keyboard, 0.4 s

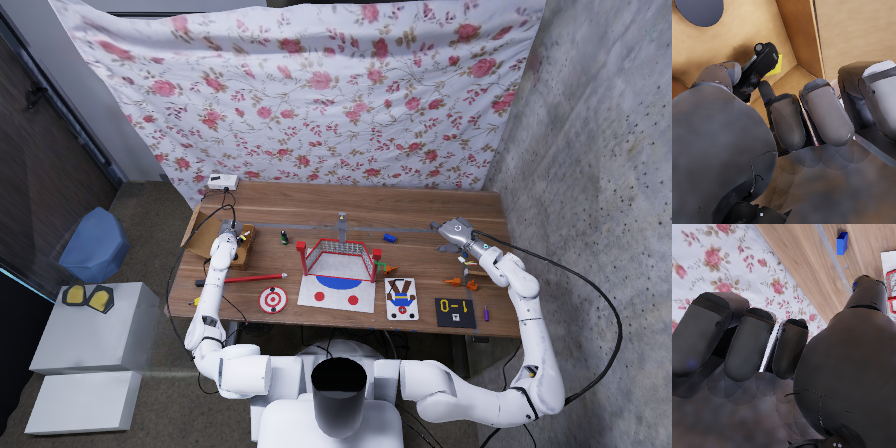R 349 1104 693, -11 91 41, 26 42 -87, 64, tips -47 -125 238, -48 -203 238, -13 -139 139, 5 -144 129, 24 -149 124. L -453 1370 853, -28 96 2, -30 -10 95, 21, tips -53 154 222, -56 189 226, -25 148 130, -6 152 122, 13 163 111. Camera 1426, -1 82 57, 100 1 0

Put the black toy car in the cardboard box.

R> x1 L> f24 w1 x21
